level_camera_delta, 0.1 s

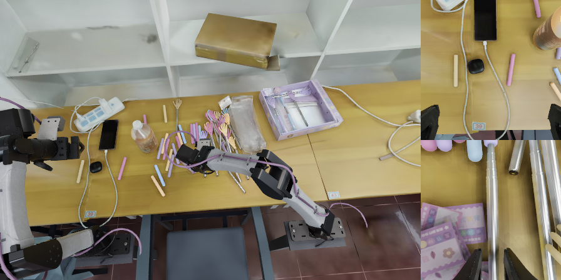R -48 950 404, 1 89 46, 100 -2 3, 18. L -479 661 327, -3 89 46, 100 0 6, 90. Camera 974, -2 88 47, 100 2 0

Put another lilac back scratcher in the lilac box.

R500502498499499500499 L500500500
